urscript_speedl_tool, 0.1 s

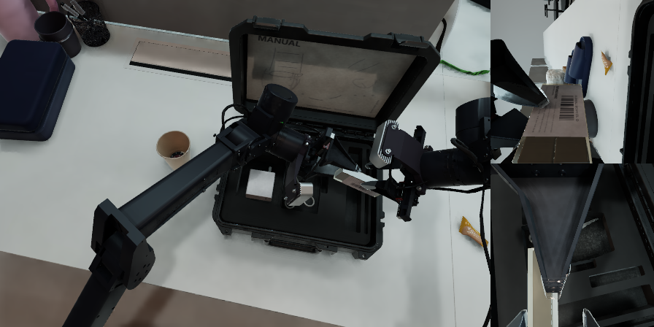R 227 574 245, -62 75 23, 37 2 93, 41. L 189 587 259, 91 21 -36, -20 98 6, 38. Camera 778, 0 91 42, 100 0 0

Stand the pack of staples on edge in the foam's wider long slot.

speedl(in_tool([-0.004, -0.004, 0.004, 0.02, 0.01, 0.02]), a=5) # right
rq_move(161) # right
speedl(in_tool([0.000, 0.000, 0.000, 0.00, 0.00, 0.00]), a=5) # left
rq_move(174) # left
